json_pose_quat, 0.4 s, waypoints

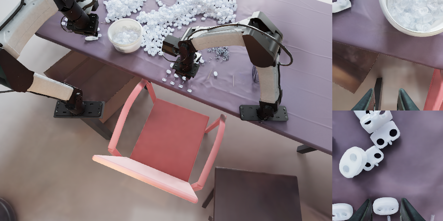R 168 -63 14, -1 -2 -100, -45 -89 3, 28. L 241 312 205, 29 -5 -96, -14 -99 1, 22. Camera -316 11 812, 37 1 -93, 3 -100 0
{"right": {"position": [0.168, -0.063, 0.014], "rotation": [0.012, 0.973, -0.230, -0.004], "gripper": 0.028}, "left": {"position": [0.241, 0.312, 0.205], "rotation": [0.016, 0.986, -0.068, 0.149], "gripper": 0.022}}

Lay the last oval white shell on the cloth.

{"right": {"position": [0.173, -0.059, 0.049], "rotation": [-0.034, 0.976, -0.214, 0.010], "gripper": 0.039}, "left": {"rotation": [0.015, 0.986, -0.069, 0.148]}}
